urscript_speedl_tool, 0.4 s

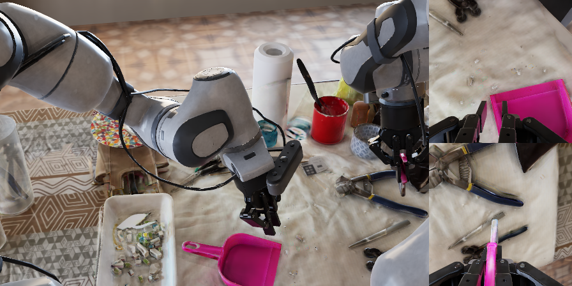R 386 750 815, 17 95 -27, 98 -19 -8, 11. L 115 815 735, 33 93 -15, -47 3 -88, 24. Camera 887, 0 63 77, 100 0 0

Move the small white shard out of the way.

speedl(in_tool([0.015, 0.038, -0.001, 0.00, 0.01, 0.01]), a=5) # right
rq_move(254) # right
speedl(in_tool([0.063, -0.064, 0.025, -0.04, -0.38, 0.15]), a=5) # left
rq_move(185) # left
